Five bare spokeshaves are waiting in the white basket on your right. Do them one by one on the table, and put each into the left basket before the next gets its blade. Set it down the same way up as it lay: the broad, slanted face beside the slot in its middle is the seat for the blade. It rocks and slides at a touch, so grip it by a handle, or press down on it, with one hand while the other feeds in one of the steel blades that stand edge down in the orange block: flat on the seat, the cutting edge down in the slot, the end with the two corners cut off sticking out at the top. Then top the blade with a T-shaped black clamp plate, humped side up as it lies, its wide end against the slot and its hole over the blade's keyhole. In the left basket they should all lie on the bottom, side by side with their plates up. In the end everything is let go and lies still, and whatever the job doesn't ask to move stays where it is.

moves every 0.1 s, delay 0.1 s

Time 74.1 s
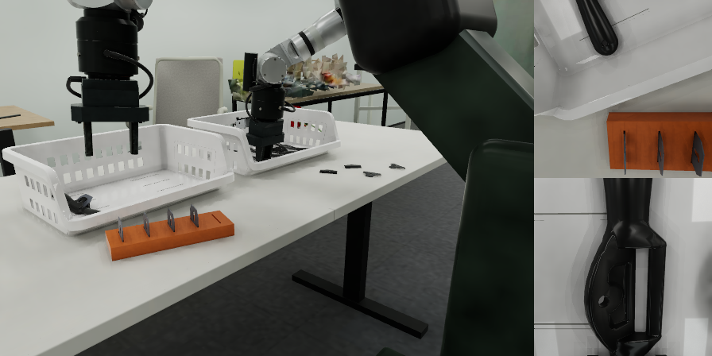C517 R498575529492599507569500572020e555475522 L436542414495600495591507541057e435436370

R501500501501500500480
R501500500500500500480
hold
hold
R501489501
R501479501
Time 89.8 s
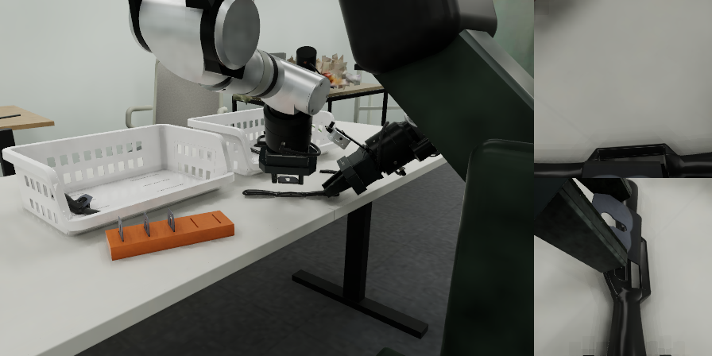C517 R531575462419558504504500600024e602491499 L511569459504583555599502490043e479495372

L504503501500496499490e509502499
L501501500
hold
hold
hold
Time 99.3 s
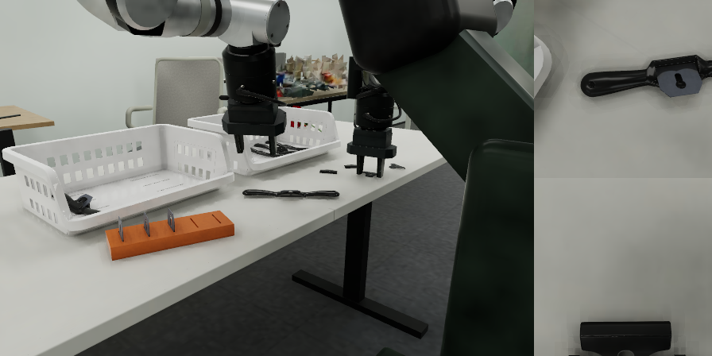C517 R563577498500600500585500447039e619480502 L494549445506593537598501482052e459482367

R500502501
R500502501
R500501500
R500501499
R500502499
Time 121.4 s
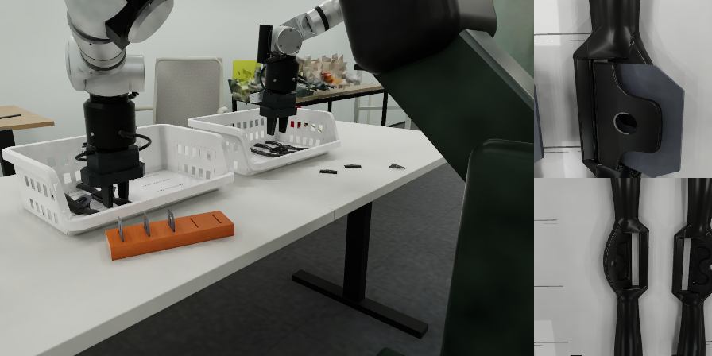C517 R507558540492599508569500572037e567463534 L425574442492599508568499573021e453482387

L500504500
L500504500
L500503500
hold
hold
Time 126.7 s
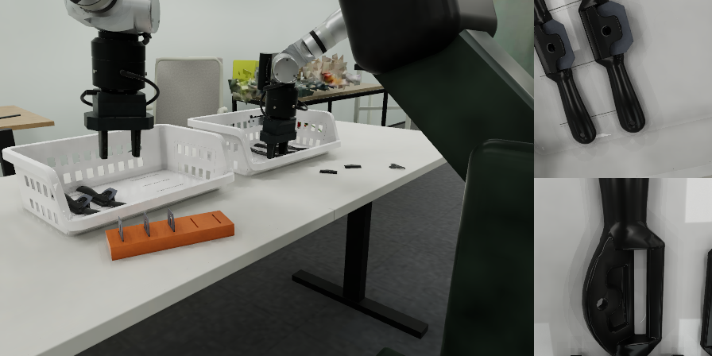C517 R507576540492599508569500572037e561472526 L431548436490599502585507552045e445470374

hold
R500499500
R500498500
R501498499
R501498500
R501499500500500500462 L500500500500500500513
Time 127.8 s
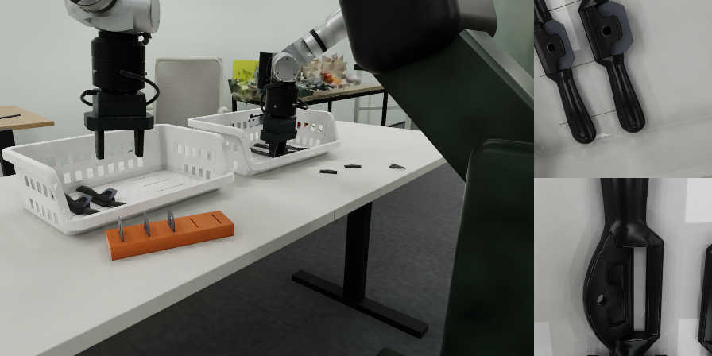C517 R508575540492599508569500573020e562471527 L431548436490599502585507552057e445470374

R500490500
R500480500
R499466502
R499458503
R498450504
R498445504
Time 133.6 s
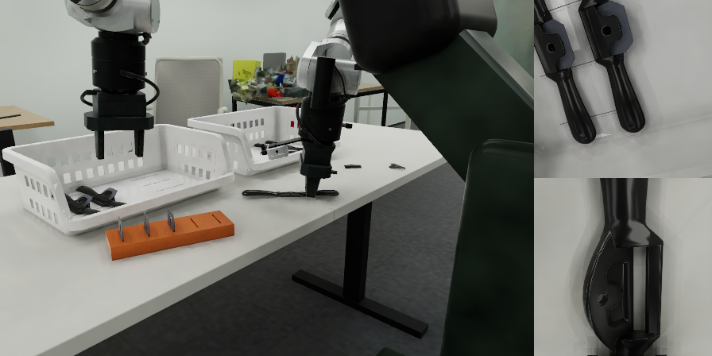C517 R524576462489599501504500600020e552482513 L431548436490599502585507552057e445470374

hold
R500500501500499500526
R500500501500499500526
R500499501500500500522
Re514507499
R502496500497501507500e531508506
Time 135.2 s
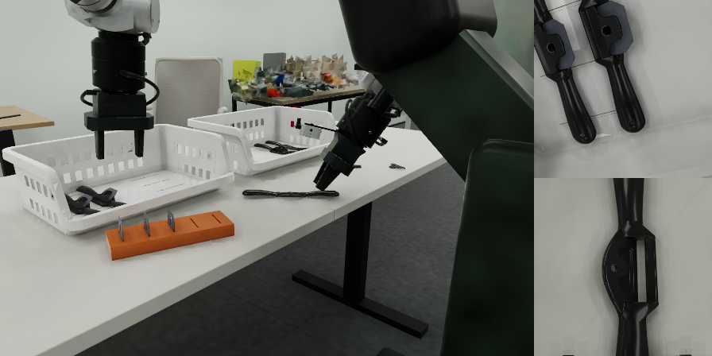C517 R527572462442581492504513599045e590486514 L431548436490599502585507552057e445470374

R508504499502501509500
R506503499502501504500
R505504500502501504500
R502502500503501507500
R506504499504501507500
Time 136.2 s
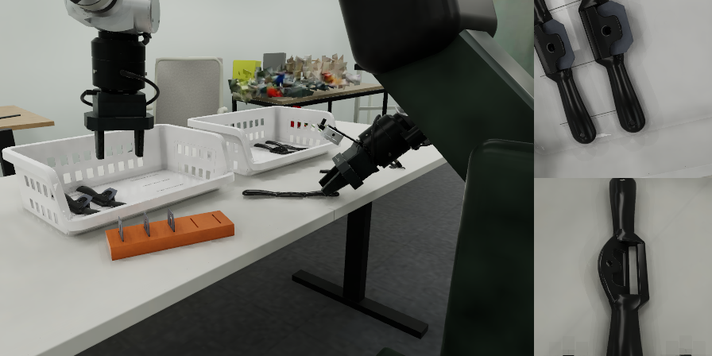C517 R530574462422563502505503600045e600490503 L431548436490599502585507552057e445470374

R504504498502500505500
R502502499
hold
hold
hold
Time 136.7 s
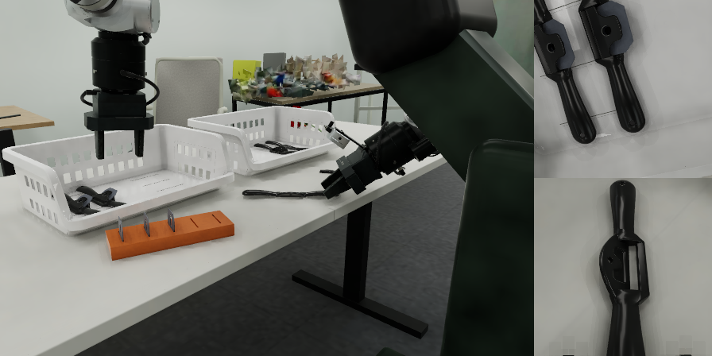C517 R531575462419558504505500600045e601491500 L431548436490599502585507552057e445470374

L502501499499503500500e500500500
L508505495496512502500e499499501
L516510491493524503500e498499503
L523513486489535504500e497498504
L527514480486542504500e497497505
L530514476485547503500e496497506
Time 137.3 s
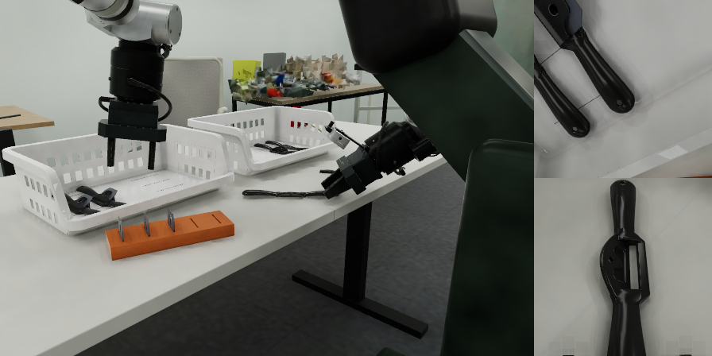C517 R531575462419558504505500600045e601491500 L440554430484598493598517505057e445469375

L530513472484550502500e496496505
L530511469484550501500e496496505
L528508469485547500500e496495504
L524505470486543499500e496495503
L519502473488536499500e497496502
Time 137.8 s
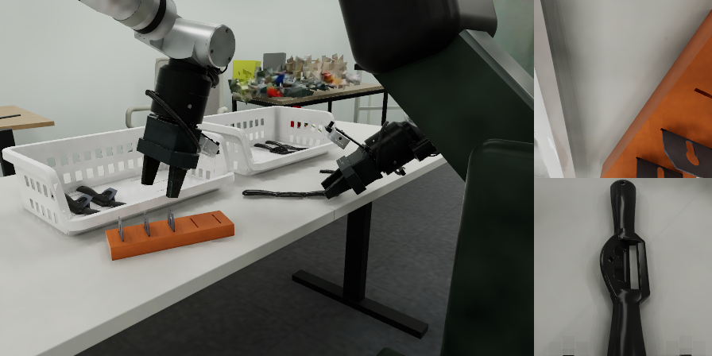C517 R531575462419558504505500600045e601491500 L453559417474595486571509430057e443468377

L514501478491527499500e497496502
L508500486494516499500e498497501
L502499495498506500500e499498500
hold
hold
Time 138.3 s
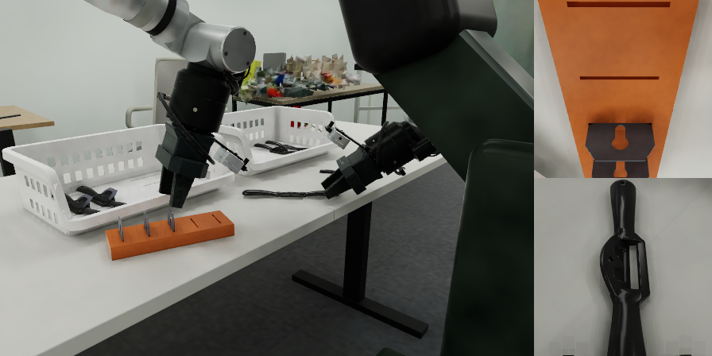C517 R531575462419558504505500600045e601491500 L459559409470594485544500410057e443467378

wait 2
L499511501e503505502
L499531501e508516506
L501536499499501499500e511519506
L502520498e506511503
L501506499
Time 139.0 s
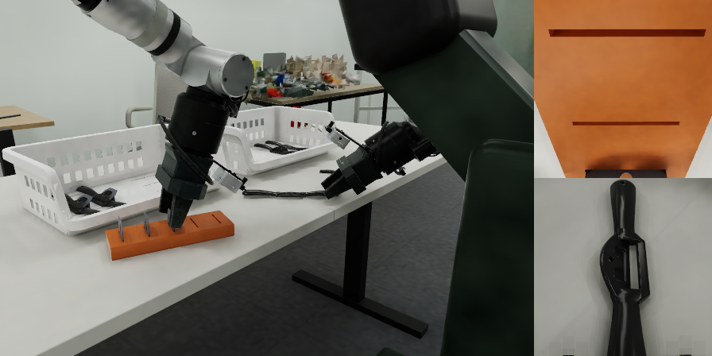C517 R531575462419558504505500600045e601491500 L458569410470594485544500410057e445471380

hold
hold
hold
R500500500500500500460 L501501500500500500460
R500500500501500500460 L502500500500500500460
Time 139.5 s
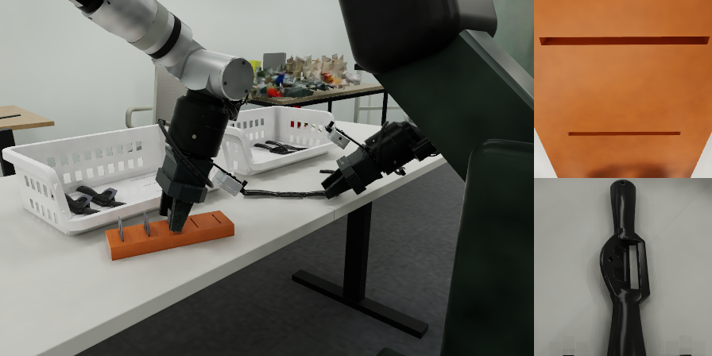C517 R531575462419558504505500600038e601491500 L458570410470594485544499410051e445472380

R500500500500500500468 L501500499500500500460
R500500500500500500476 L501500499500500500460
R500500500500500500476 L501500500500500500460
R500500500500500500476 L501500500500500500460
hold
L501498500
L501496500
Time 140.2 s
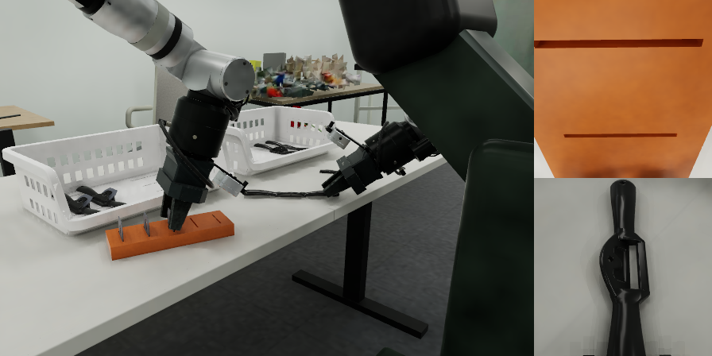C517 R531575462419558504505500600024e601492500 L458569410470594485543499410043e445471380

L500494500
L500492500
L499490500
L499488501
L503485503503498494490
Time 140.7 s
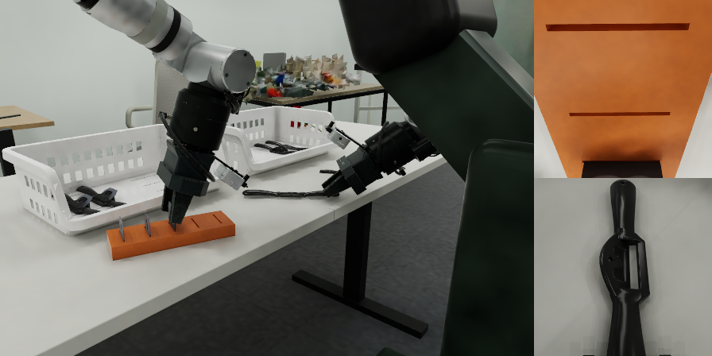C517 R531575462419558504505500600024e601492500 L459566409470594485543499410043e444469379

L508482506507497488490
L514479510508497487490
L521477513507497487490
L530476517508497487490
L534475519508497487490
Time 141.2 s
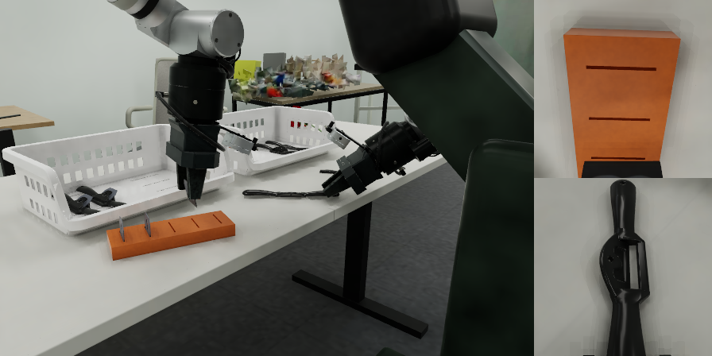C517 R531575462419558504505500600024e601492500 L469555414493600496548499412043e440460374

L537474520508497487490
L536474521509497487490
L537474521509497487490
L537475519508497487490
L522485511505498492490
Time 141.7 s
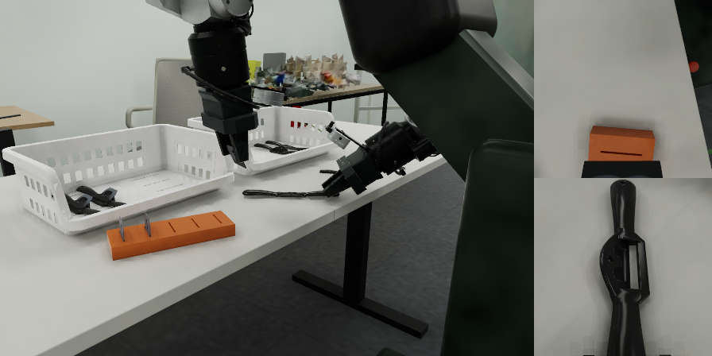C517 R531575462419558504505500600024e601492500 L489543424518598510552500415043e439457372

L506495504502499497490
hold
hold
hold
L500502503501499500490e501503500
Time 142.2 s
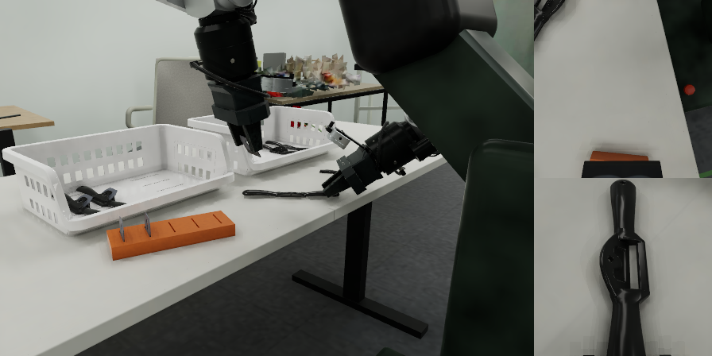C517 R531575462419558504505500600024e601492500 L490541425520597512553500415043e440459372

L502508510503495500490e504511501
L507515521505490499490e510522502
L513521530507486497490e516533502
L518526536510483496490e523539501
L522528538511479495490e531543499
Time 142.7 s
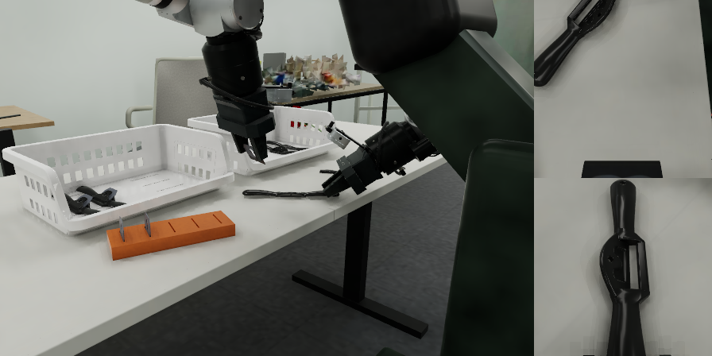C517 R531575462419558504505500600024e601492500 L493548435518595524566506425043e445467373

L525529537510476493490e538545497
L526528536509474492490e545544496
L525527532509474492490e551540495
L525524526508474492490e553534494
L524522519505475492490e553528495
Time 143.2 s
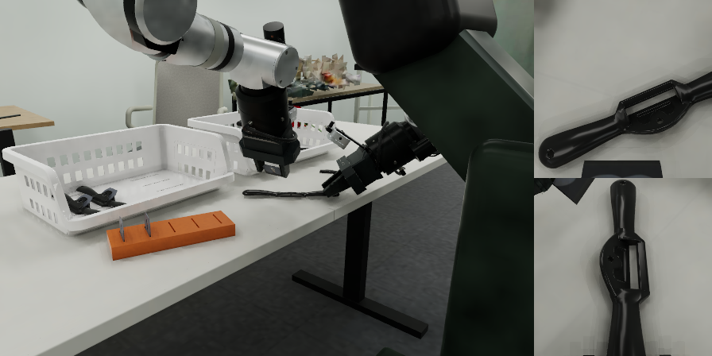C517 R531575462419558504505500600024e601492500 L503562453512587548592509462043e465487371

L522519515504478493490e550521496
L518516510503482494490e543515497
L514512505501487495490e533509498
L509507503501492497490e521505499
L504502502501496499490e509502500
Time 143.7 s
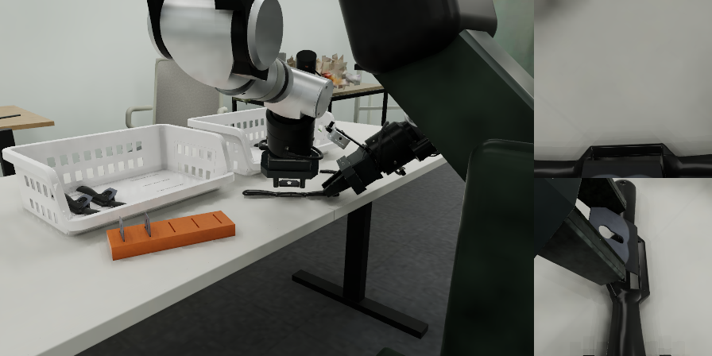C517 R531575462419558504505500600024e601492500 L511571459503583555600501493043e485496369

hold
hold
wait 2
L501501499
L501502498
L501504497
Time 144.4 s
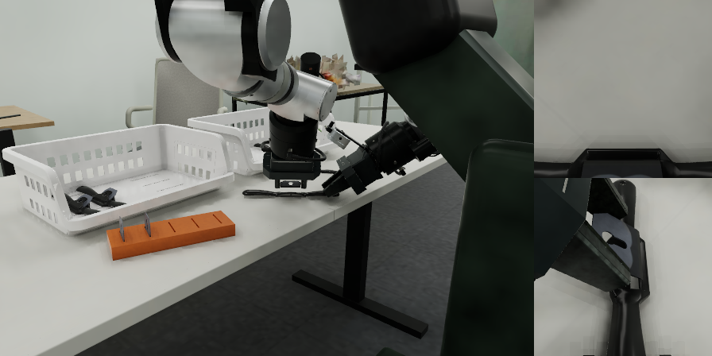C517 R531575462419558504505500600024e601492500 L512571459502583556600500495043e487496369

L500504497
L500504497
L500504497
L500503498
L500502498
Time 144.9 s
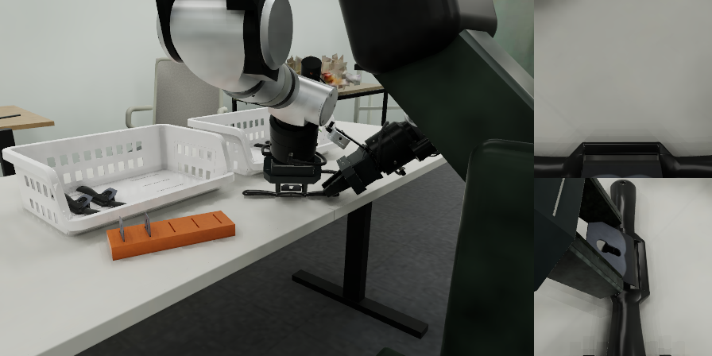C517 R531575462419558504505500600024e601492500 L512573458502583556600500495043e487496369

L500503498
L500503498
L499502498
L499501498
L499502498
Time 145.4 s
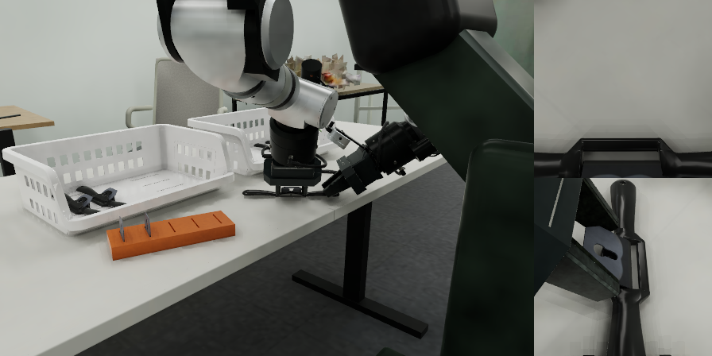C517 R531575462419558504505500600024e601492500 L512574457503583556600500495043e488496368

L499502498
L500502498
L500502498
L499502499
L499502498
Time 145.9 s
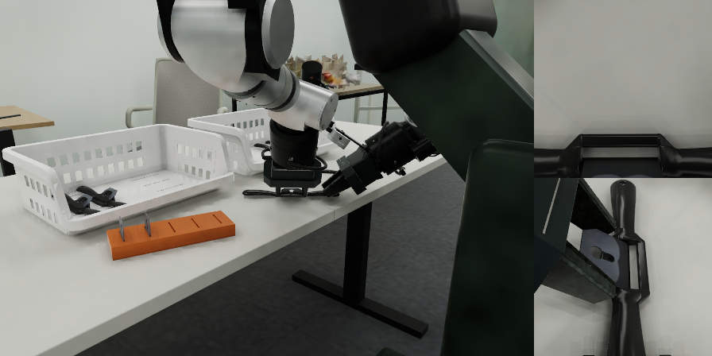C517 R531575462419558504505500600024e601492500 L512574457503583556600500495043e488496368

L500500500
hold
hold
hold
L500501501
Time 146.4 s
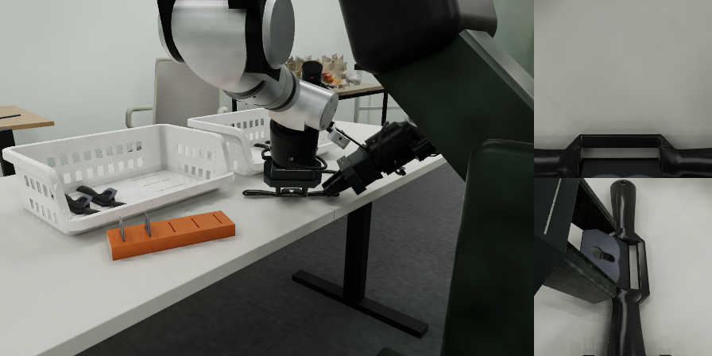C517 R531575461419558504505500600024e601492500 L512574457502583556600500495043e488496368

L500502503
L500501502
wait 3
R500500500500500500516 L500500500501500500514
R500500500500500500516 L500500501501500500510
R500499500500500500514 L500500500500500500508
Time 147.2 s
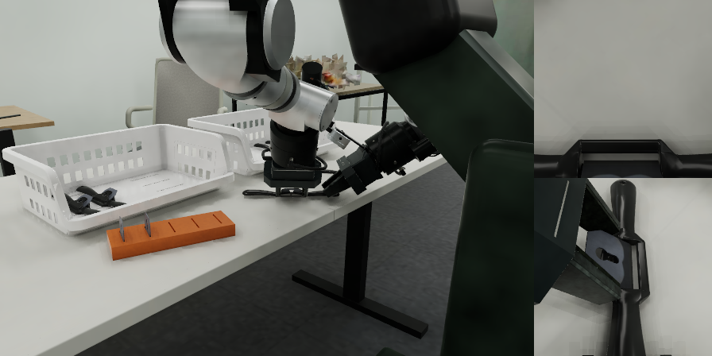C517 R531575461419558504505500600031e601491500 L512575458503583556600500495048e488496368

hold
R501489500 L499489496
R503479501 L499478493
R509473507 L495472488
R515473514 L490471485
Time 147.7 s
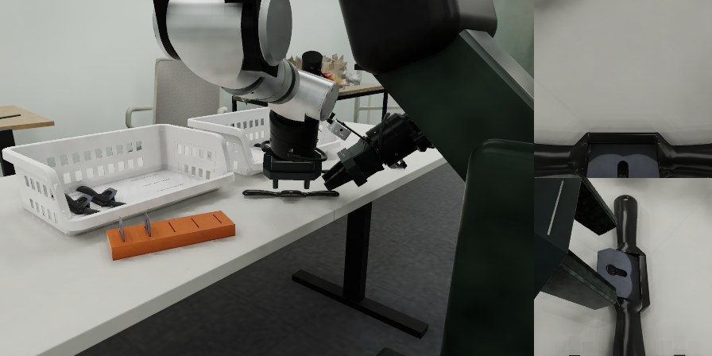C517 R532568462419558504505500600039e604488504 L511567455502583556600500495052e484494366

R519474516 L477469482494504501500
R519474516 L466467480488508501500
R518473515 L458463484487510503500
R518473516 L457463484487510504500
R512484510 L473477492494506503500
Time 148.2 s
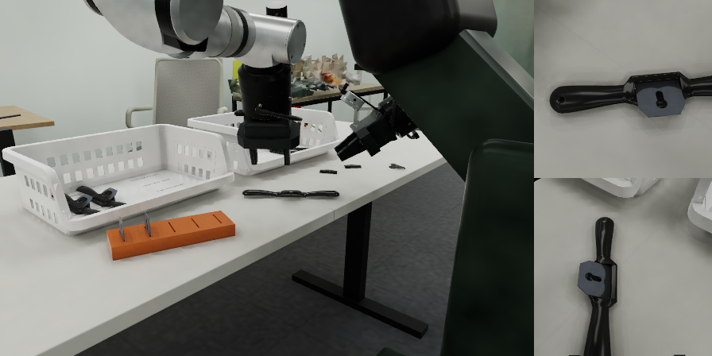C517 R539555469419558504505500600039e610479512 L499553445508591540599499485052e469487363

R505496504 L488492501
hold
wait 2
R500500501e500500500
R498502506499504499500e501501499
R496504512498508498500e501502497
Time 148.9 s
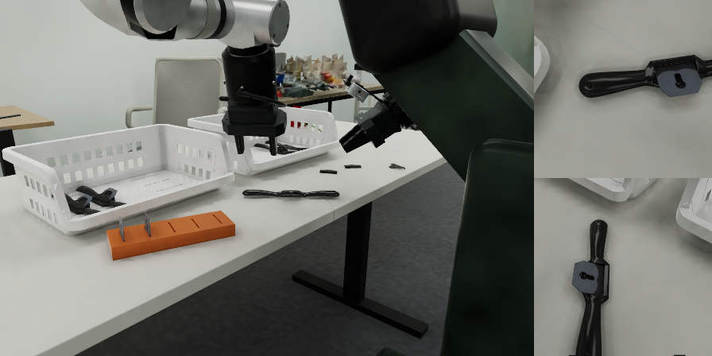C517 R541553471419559505506500600039e612475514 L494549445507593537598500481052e462483365

R493506518497512498500e502503495
R492508524496516497500e503504493
R492510529496519496500e503505492
R494510533494523496500e504506490
R496511536493526496500e505506489
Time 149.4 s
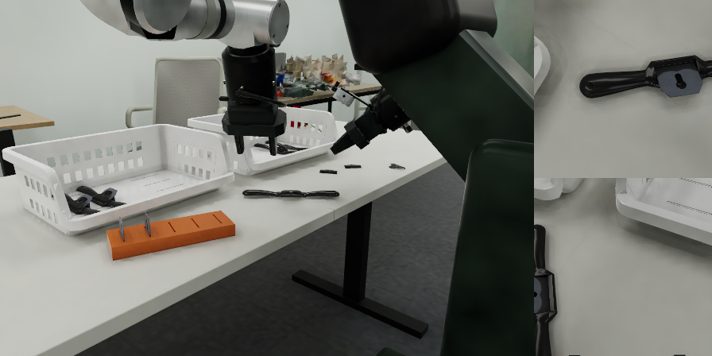C517 R538557483426564522532505594039e613477511 L494549445507592537598500481052e462483365

R501512538492528496500e505506488
R506513539491530496500e506505487
R511513539490532496500e507505486
R517513537488534496500e507505485
R522513534487535496500e508504485
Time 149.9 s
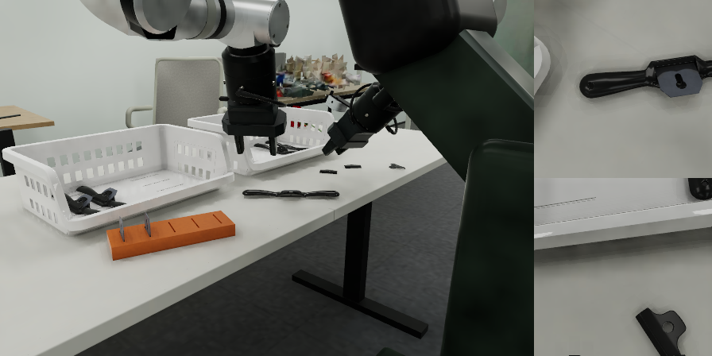C517 R542565504454576545580515558039e616480504 L494549445507592537598500481052e462483365

R526512531487536496500e508503484
R530511526486536497500e509503483
R532509521486536498500e510501483
R535507516486536499500e510500483
R534505511485536500500e510500483
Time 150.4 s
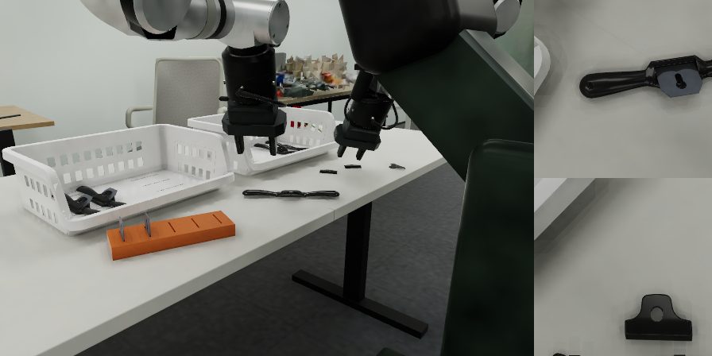C517 R557570516487590542598517493039e621481497 L494549445507592537598500481052e462483365

R534503507485535500500e510499483
R531500505486534501500e509498484
R529498502487532502500e509497484
R526496501488529503500e509497485
R524495499489527503500e509496485
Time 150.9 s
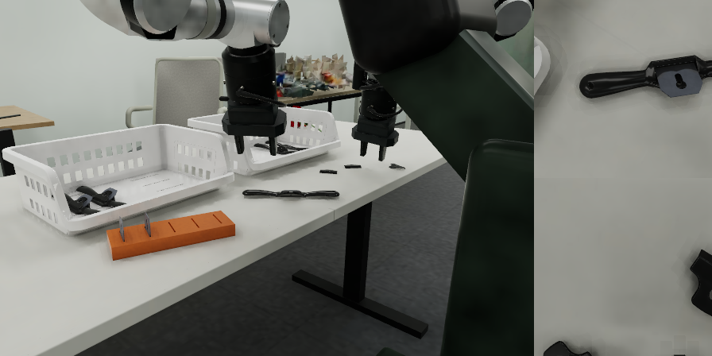C517 R571570518503598522580511440039e625480490 L494549445507592537598500481052e462483365

R521493499490525503500e508496487
R518492499492522503500e507496488
R515492500493519503500e506496489
R511492500494516503500e505497491
R509493501496513503500e504497493
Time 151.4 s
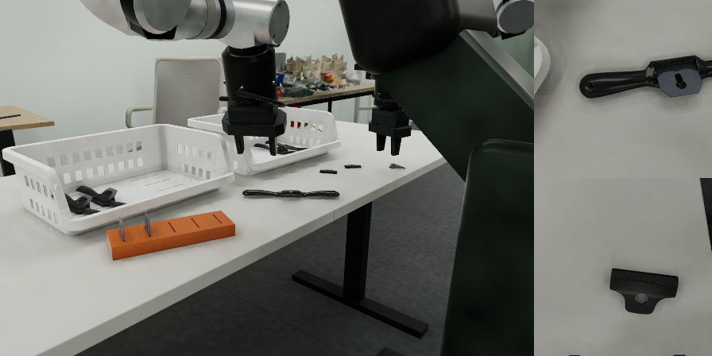C517 R579567518503600504550502413039e628478484 L494549445507592537598500481052e462483365

R507495500497510502500e503497494
R504497500498506501500e502499497
R501498500e501500499
hold
hold
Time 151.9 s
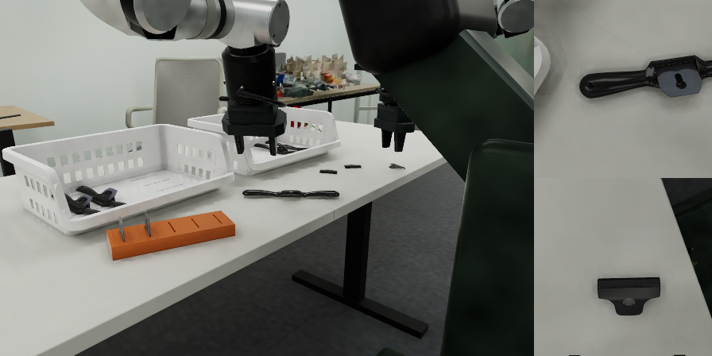C517 R582565518500600500539500408039e629477482 L494549445507592537598500481052e462483365

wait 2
R501511500e497504500
R503533500e490511499
R503538499500498500500e487514499
R500521498e492508500
R499505500
hold
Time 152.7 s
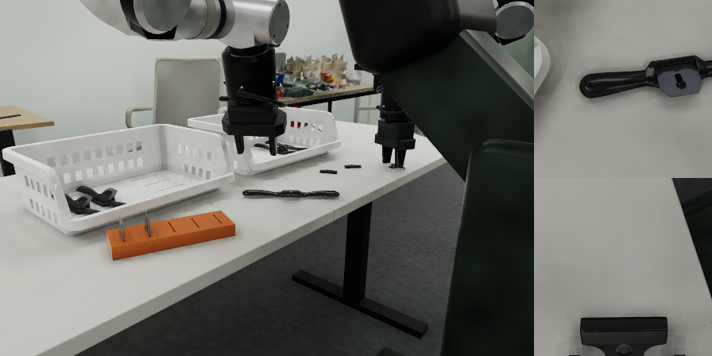C517 R583575517500600500540500408039e626481481 L494549445507592537598500481052e462483365

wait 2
R500502501
R500504500
R500504500
R499502500
R499502500
